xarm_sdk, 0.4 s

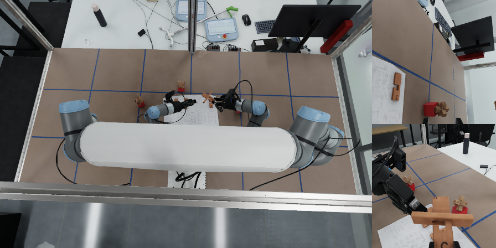R 401 -166 312, 38 71 -60, 86 -50 -4, 27. L 419 -26 237, 42 -80 -43, 2 -46 89, 38. Camera -181 -4 1635, 30 1 -95, 3 -100 -1
right.set_servo_cartesian([400.7, -165.6, 311.9, -176.1, -53.4, 56.8])
right.set_gripper_position(261)
left.set_servo_cartesian([419.1, -26.5, 237.1, 115.7, -10.2, 22.8])
left.set_gripper_position(370)

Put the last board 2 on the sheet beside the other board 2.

right.set_servo_cartesian([400.6, -165.6, 312.1, -176.1, -53.4, 56.8])
right.set_gripper_position(3)
left.set_servo_cartesian([376.2, -21.4, 327.6, 100.4, -5.3, 11.8])
left.set_gripper_position(373)
